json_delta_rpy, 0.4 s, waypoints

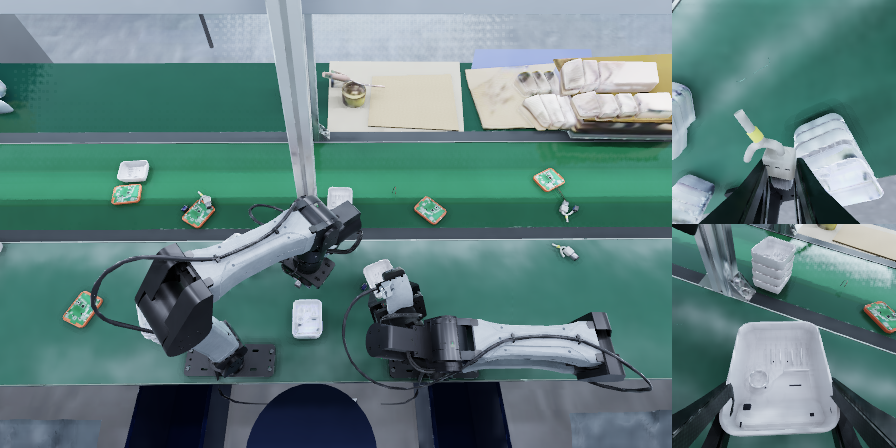R 142 -120 111, 83 24 -50, 35 -93 13, 65. L 163 68 114, -4 19 -98, -53 -83 -14, 21. Camera -103 -5 866, 47 0 -88, 1 -100 1

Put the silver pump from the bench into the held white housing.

{"right": {"position": {"x": -18.4, "y": 24.0, "z": 12.6}, "rotation": {"roll": 7.9, "pitch": -2.5, "yaw": -5.9}, "grip": 0.60}, "left": {"position": {"x": -2.9, "y": -22.2, "z": 33.2}, "rotation": {"roll": -7.2, "pitch": 2.6, "yaw": 21.8}, "grip": 0.15}}
